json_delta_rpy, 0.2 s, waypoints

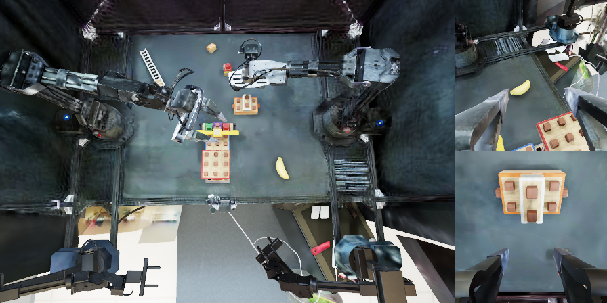R 122 -93 115, 25 0 -97, 0 100 0, 54. L -121 13 357, -35 -87 -34, -94 35 7, 54. Camera -310 -5 1035, 19 -1 -98, -1 -100 1

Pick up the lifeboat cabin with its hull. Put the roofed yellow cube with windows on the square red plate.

{"right": {"position": {"x": 3.8, "y": 0.8, "z": 5.2}, "rotation": {"roll": 0.9, "pitch": -0.5, "yaw": -0.2}}, "left": {"position": {"x": 33.0, "y": -17.8, "z": -6.4}, "rotation": {"roll": 5.8, "pitch": -3.3, "yaw": 0.5}, "grip": 0.82}}
